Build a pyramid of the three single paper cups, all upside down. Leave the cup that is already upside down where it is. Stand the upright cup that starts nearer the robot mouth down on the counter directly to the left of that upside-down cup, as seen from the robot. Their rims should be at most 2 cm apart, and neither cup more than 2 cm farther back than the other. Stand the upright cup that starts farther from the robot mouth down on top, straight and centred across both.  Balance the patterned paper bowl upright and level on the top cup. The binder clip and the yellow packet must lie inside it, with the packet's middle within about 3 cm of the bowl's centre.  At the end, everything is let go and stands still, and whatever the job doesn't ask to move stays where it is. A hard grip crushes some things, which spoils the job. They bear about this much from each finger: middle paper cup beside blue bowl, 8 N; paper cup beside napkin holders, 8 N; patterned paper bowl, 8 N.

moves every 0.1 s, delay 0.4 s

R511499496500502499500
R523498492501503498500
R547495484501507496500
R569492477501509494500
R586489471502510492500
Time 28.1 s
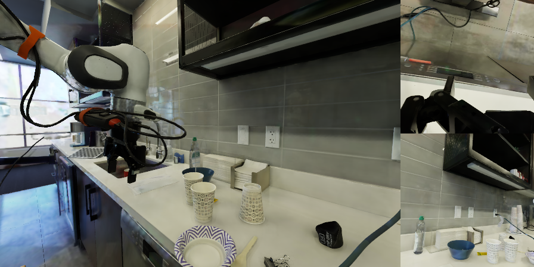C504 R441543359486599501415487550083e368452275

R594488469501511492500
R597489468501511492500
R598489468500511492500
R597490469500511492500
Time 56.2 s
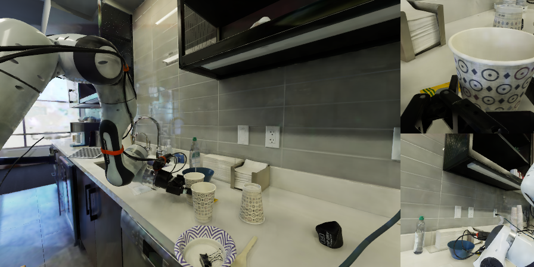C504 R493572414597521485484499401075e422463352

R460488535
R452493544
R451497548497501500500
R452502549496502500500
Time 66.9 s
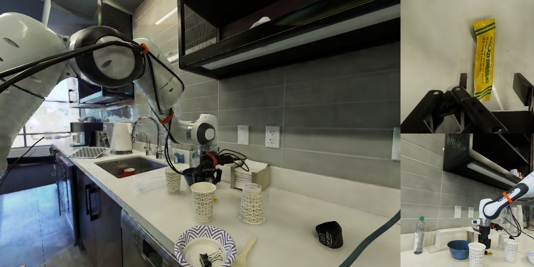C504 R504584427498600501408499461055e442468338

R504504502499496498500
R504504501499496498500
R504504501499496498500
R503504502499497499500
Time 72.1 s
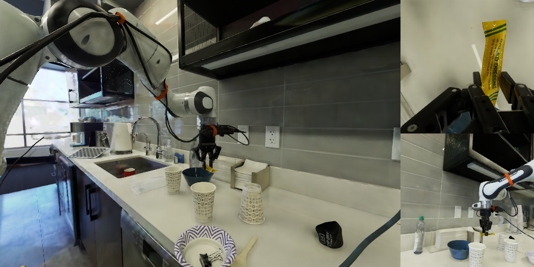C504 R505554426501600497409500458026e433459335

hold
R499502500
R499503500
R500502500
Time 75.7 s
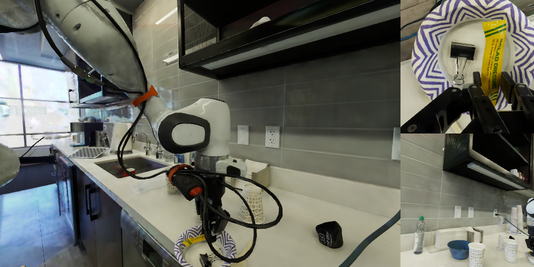C504 R502578350498600501452498588026e413445314

R499503492498502497500
R499503494498502498500
R498501496
R498499499
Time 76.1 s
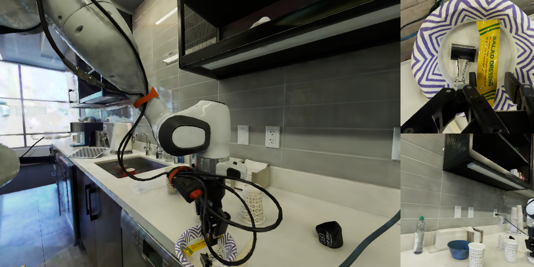C504 R502579350498600501453498588035e414445314

R499498500
R499497501
R499497500
R499497500
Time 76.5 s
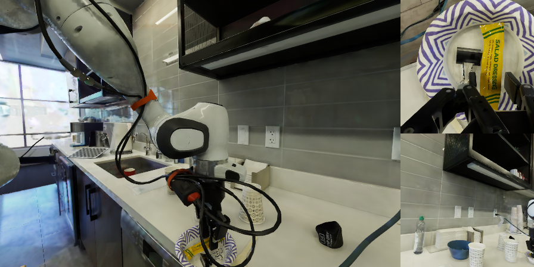C504 R502580348499600500455500589035e414445314

R499498499
hold
hold
hold
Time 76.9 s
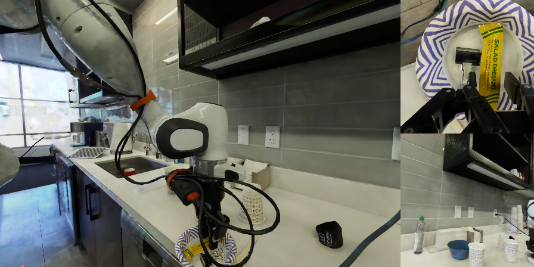C504 R502580348500600500455500589035e414445314

hold
hold
hold
R500488500
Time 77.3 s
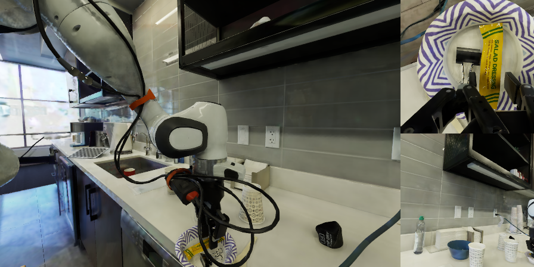C504 R502580348500600499455501589035e412445313

R500477500
R498461504499493497540
R497448508499486493540
R493450516495470486540
R488457521492457480536
R481470524486448476528
R479480527483444473520
R479486527477444474511
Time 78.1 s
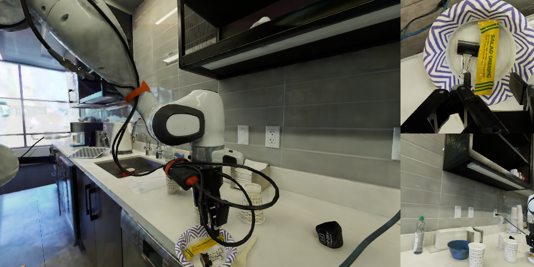C504 R503570349505600499449504586051e406443313

R480488527473444474500
R483489526468446475500
R486489525465449475500
R488491525463453475500
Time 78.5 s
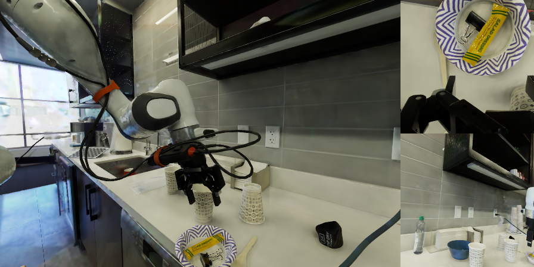C504 R500560357531595493419530550082e391442311

R489492527461456474500
R489494529458458474500
R489495529456461474500
R490495530452466474500
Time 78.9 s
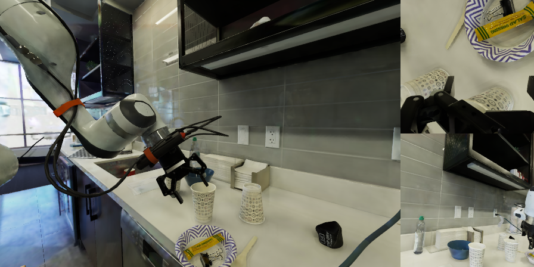C504 R494558366559580489420558487083e380443314

R489496532450470474500
R490502534451476476500
R490509535452480479500
R495524531461487486500
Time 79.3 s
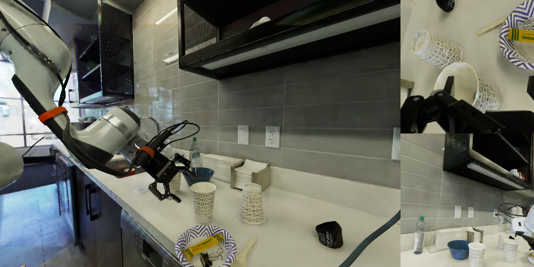C504 R489557374582556490454556431083e374445321

R500537530471492493500e702523498
R505546524483497501500e687532498
R505561517489501508500e660542505
R500566510493503513500
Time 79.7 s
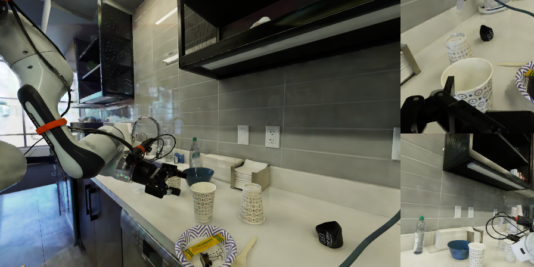C504 R485553380598521493488519403083e380446326

R499551507495504512500
R501527508497504508500
R502511510498503505500
R503504510499502503500
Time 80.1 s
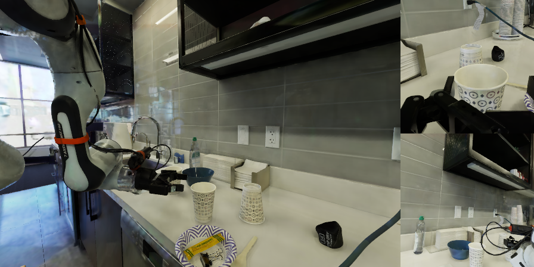C504 R486557385600509497497503400083e414448326

R503502508499502502500
R502503506499502502500
R501504502499502502500
R500504499
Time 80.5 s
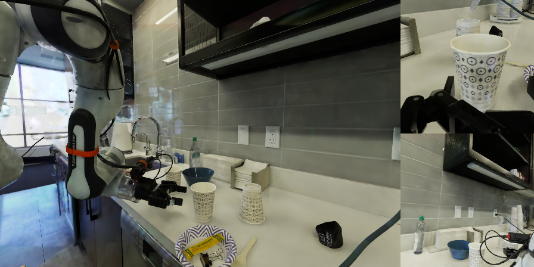C504 R486566385599516495495501400083e429454327

R500503497
R499502497
R499500497
R499499498
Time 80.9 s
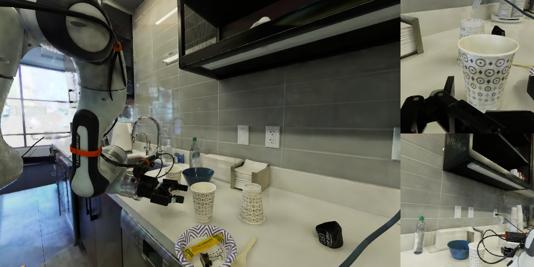C504 R487566387598517495494500400083e430455327

R500498499
R500498500
R500498500
R500498500
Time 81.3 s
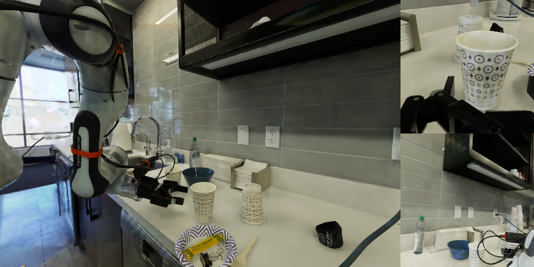C504 R487567387598518493493500400083e432455327

R500498500
R500498500
R500498500
R500498500
R506500501
R513502502
R520505503
R525507505
R525510507
R523513507
R519515507500498503500
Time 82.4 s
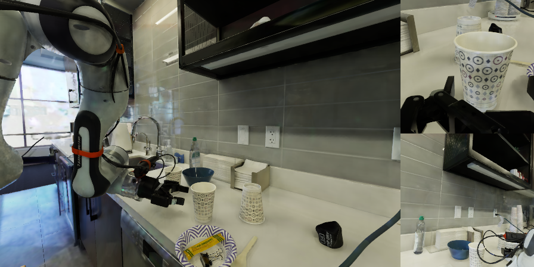C504 R488567386598517492492500400083e432455327

R517515507500498503500
R516514507500497503500
R516514506499497503500
R516514505499497503500
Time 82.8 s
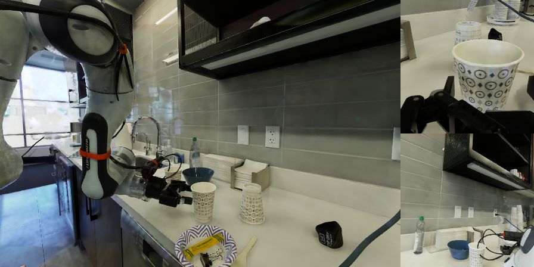C504 R495566386598515491491500400083e434456327

R516514504500497503500
R515514504500498503500
R514514503500498503500
R511514502500498503500e508505497
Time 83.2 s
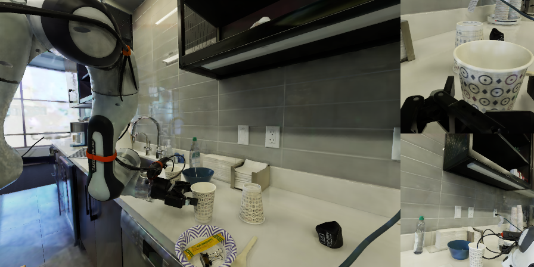C504 R499567386598515491491500400083e436458326

R508514501500497504500e506503497
R506512500500497503500
R504510500500497503500
R504509501500497502500
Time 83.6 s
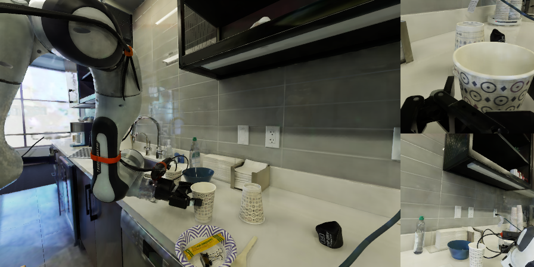C504 R503568386598515491491500400083e437458326

R503508502500497502500
R503508502500497502500
R503508502500497502500
R503508502500497502500
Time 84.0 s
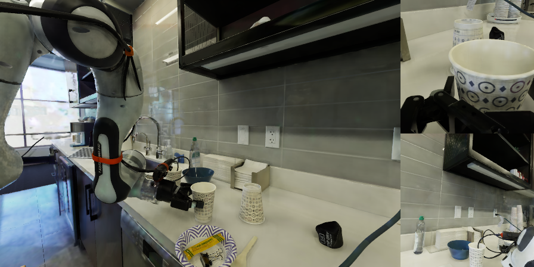C504 R503569385598516490490500400083e437459326

R502507501500497502500
R501506500
R500504499
R499503499
R498502499
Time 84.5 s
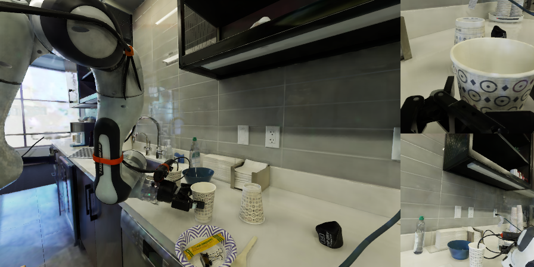C504 R504570386598516492492500400083e438459325

R498501500
hold
hold
hold
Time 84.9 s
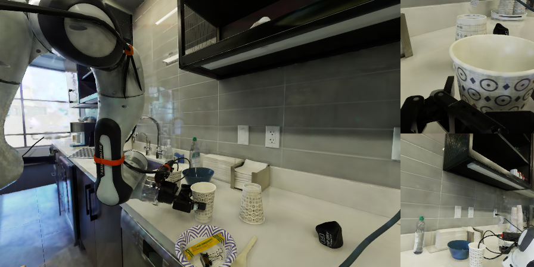C504 R504571385598517493493500400083e438459325

hold
R500499501500500500492
R500499501500500500492
R500499500500500500494
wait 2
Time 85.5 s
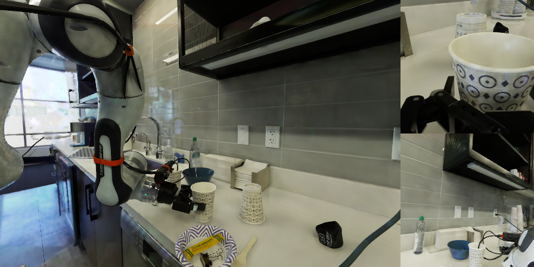C504 R504571385598518493493500400082e438459325

hold
hold
hold
hold
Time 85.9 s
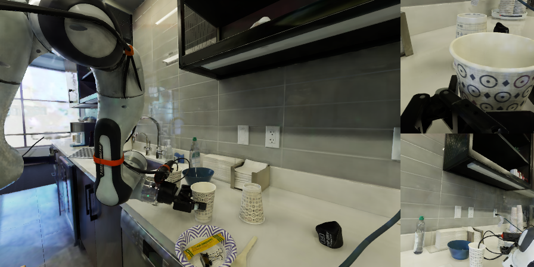C504 R504571385598518494493500400075e438459325

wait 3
R500492500
R500485500
R500475500
R500467498
R499466496
R498467494
R497476493
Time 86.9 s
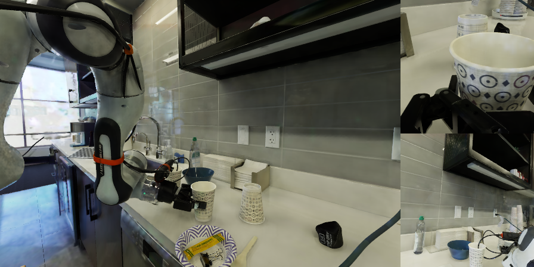C504 R504570386598518494494500400075e436457324

R497484493
R497490493
R498494494
R498495494
